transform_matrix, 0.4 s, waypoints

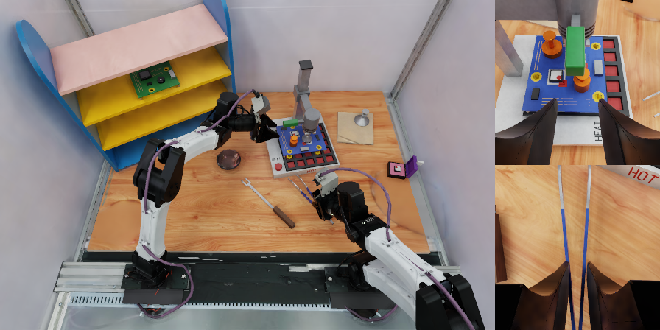R 230 -194 60, 68 45 -57, 55 -84 0, 19. L 451 -61 162, 18 -96 -22, -98 -19 2, 42. Camera -180 -12 966, 52 4 -85, 2 -100 -4
right matrix: 0.482 0.547 0.685 0.230 0.311 -0.837 0.450 -0.194 0.819 -0.004 -0.573 0.060; gripper: 0.019
left matrix: 0.057 -0.982 0.181 0.451 -0.211 -0.189 -0.959 -0.061 0.976 0.017 -0.218 0.162; gripper: 0.042

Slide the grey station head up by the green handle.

right matrix: 0.482 0.551 0.681 0.230 0.311 -0.834 0.455 -0.194 0.819 -0.007 -0.574 0.061; gripper: 0.016
left matrix: 0.033 -0.984 0.178 0.455 -0.175 -0.181 -0.968 -0.066 0.984 0.001 -0.178 0.188
